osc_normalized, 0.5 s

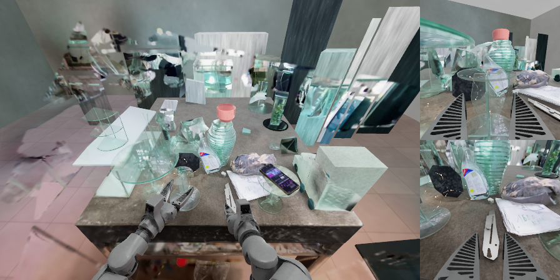R 495 -73 48, 84 9 -53, 11 -99 0, 52. L 561 158 100, 91 -40 -9, -40 -92 0, 97. Base. Camera 57 24 725, 81 0 -59, 0 -100 -1

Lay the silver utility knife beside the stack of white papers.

[0.284, 0.033, -0.113, -0.044, 0.361, -0.007, 0.10, -0.528, 0.153, 0.326, 0.104, 0.244, 0.046, -0.64, 0.000, 0.001, 0.002]
